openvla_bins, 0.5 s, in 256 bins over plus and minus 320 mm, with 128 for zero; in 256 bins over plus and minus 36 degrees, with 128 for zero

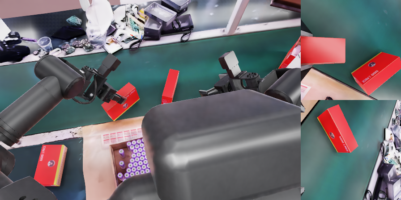R 227 -59 837, -46 -12 88, 76 -56 33, 107. L -125 -12 859, 46 23 86, 67 54 -51, 44. Camera 852, 0 -49 -87

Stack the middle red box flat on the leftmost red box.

128 128 128 128 128 128 255 115 141 110 102 144 92 91
